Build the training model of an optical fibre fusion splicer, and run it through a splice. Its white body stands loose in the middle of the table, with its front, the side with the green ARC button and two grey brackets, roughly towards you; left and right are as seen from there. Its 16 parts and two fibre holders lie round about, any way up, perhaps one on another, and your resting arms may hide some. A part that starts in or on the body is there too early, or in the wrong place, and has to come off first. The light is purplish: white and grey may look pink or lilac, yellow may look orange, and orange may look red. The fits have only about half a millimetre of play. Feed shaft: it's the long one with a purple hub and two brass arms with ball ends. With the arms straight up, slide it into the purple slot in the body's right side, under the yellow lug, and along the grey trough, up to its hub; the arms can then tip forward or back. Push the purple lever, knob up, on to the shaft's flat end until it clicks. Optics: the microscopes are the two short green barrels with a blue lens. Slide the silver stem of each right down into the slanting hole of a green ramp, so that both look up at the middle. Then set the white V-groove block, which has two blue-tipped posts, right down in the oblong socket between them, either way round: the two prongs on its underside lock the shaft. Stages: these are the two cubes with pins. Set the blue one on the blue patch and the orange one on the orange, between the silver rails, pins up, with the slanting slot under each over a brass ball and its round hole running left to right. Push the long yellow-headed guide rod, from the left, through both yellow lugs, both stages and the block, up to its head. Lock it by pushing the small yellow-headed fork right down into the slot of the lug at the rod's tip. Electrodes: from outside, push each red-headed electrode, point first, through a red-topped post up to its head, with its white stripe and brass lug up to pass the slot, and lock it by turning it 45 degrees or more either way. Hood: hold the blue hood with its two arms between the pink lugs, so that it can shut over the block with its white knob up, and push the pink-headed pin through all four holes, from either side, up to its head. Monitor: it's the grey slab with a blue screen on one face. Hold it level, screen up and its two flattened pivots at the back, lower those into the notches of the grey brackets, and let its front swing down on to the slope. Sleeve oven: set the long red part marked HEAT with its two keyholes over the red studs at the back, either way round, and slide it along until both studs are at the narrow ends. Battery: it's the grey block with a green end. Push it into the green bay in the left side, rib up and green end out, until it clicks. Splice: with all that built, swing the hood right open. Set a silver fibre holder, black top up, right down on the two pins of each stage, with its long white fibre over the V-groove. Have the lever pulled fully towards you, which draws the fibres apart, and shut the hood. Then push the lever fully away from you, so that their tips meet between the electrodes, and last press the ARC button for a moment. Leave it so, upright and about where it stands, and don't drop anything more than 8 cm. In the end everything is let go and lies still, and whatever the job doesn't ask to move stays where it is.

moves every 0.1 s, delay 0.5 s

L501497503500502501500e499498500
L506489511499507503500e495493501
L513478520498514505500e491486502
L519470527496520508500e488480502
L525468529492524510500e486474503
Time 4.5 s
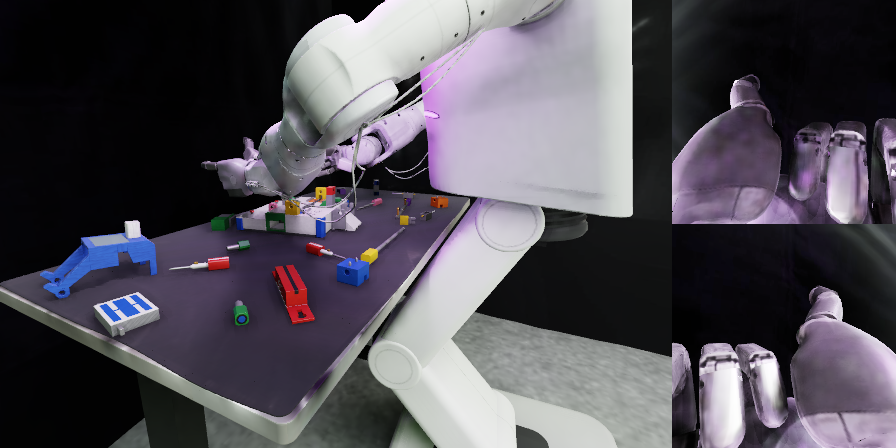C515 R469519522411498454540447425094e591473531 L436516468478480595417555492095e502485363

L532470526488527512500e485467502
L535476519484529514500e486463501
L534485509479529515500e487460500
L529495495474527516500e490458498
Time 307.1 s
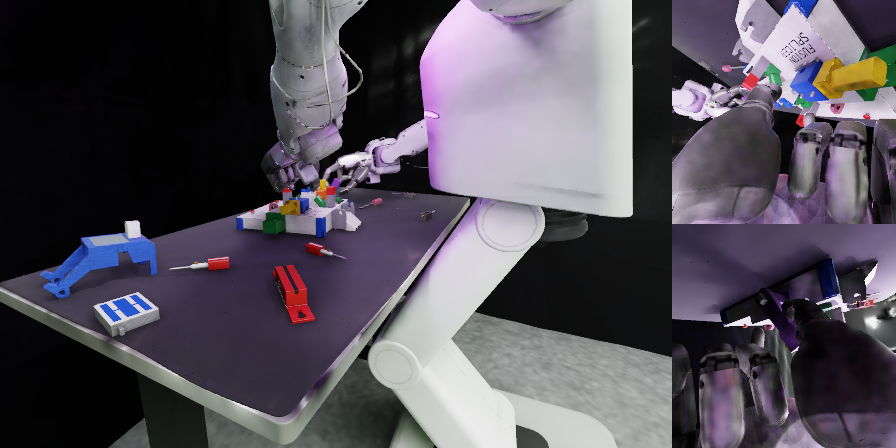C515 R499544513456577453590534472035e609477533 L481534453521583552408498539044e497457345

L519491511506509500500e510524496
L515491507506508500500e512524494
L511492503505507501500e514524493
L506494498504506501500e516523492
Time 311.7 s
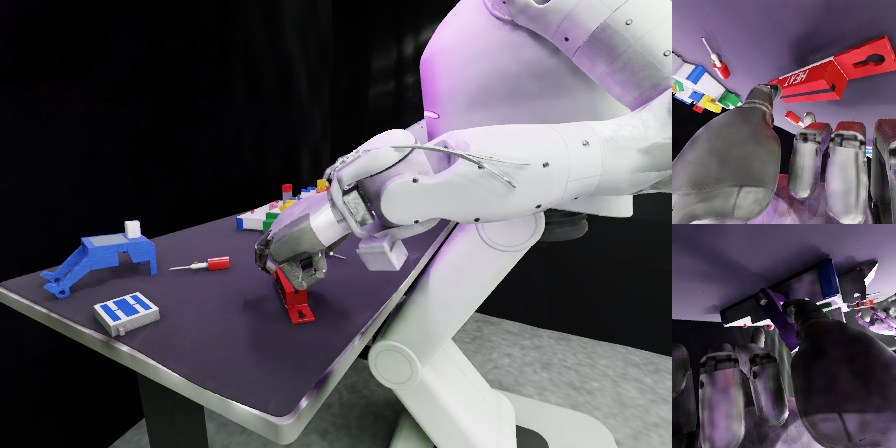C515 R499544513456577453590534472035e609477533 L484551368482586547406499467044e596500342

hold
L499503501
L499506502
L498506501e495492484
L498505501e494490479
L499505500
L499504501
L499503501e496494489
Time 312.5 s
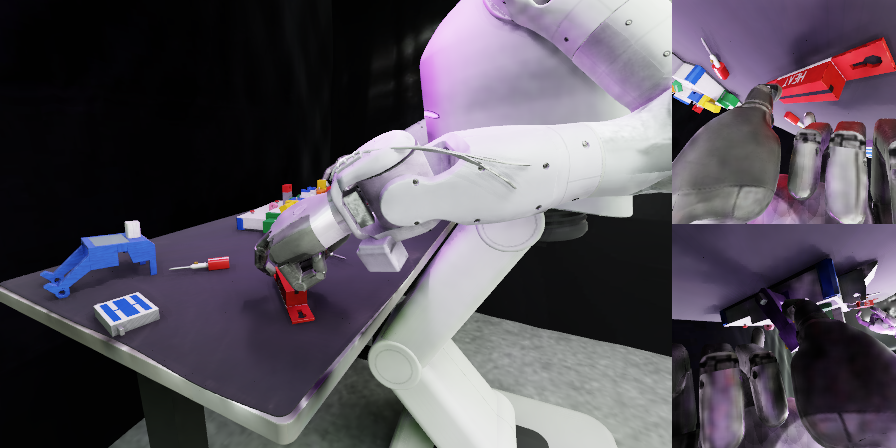C515 R499544513456577453590534472035e609477533 L484552368482586547406499467044e595500341

L499503501e495492486
L500504500
L500504500
L499503501
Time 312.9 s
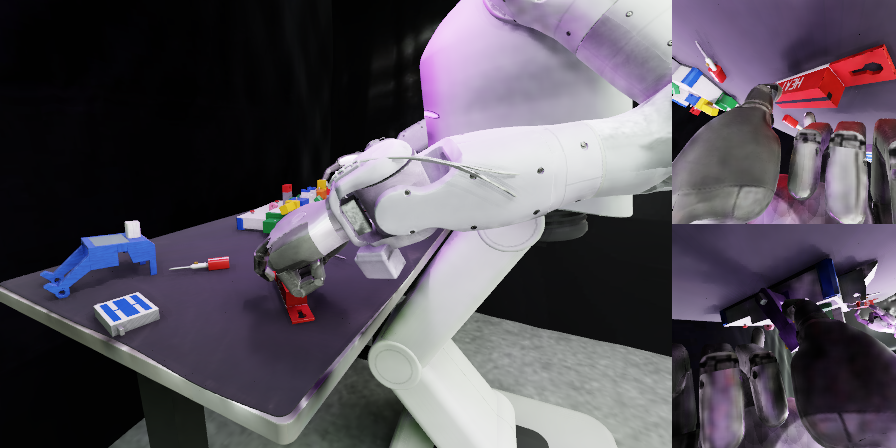C515 R499544513456577453590534472035e609477533 L483554368482586547406499467044e594498336

L499503501e495495491
L499503501e495494489
L500504500
L500502500
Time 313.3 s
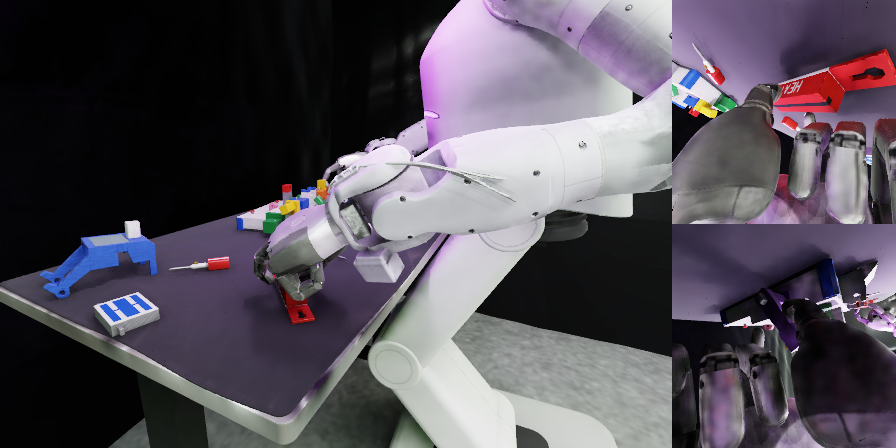C515 R499544513456577453590534472035e609477533 L483556368482586547406499466044e592496333

L499502500
L499503501
L499503501e496496493
L499502501e495495492
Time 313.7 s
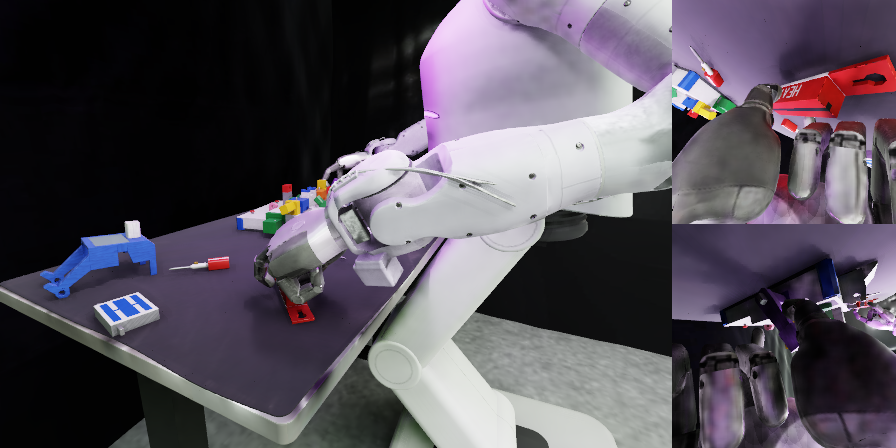C515 R499544513456577453590534472035e609477533 L483557369482586547406499467044e591495331

hold
hold
hold
hold
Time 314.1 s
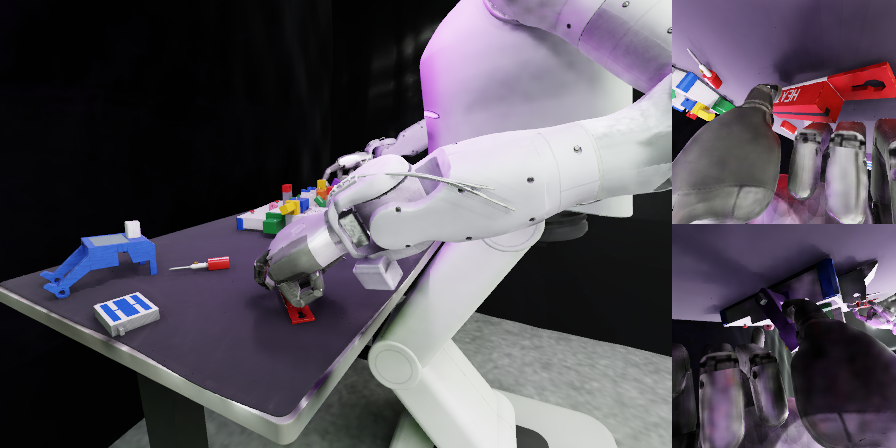C515 R499544513456577453590534472035e609477533 L483558369482586547406499467044e590495330

L500500499500500501472
L500500499500500501472
L500500500500500500489
L500500500499500500492
L501500500499500500492
